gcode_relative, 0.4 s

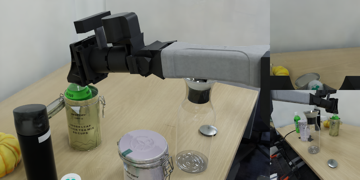R 645 -97 197, 95 -16 -25, -16 -99 0, 28. Camera 201 494 555, 38 -79 -48, -90 -43 0

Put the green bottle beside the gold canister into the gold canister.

G91 G1 X-0.2 Y-0.5 Z0.1 A0.0 B0.0 C0.0 S0.0
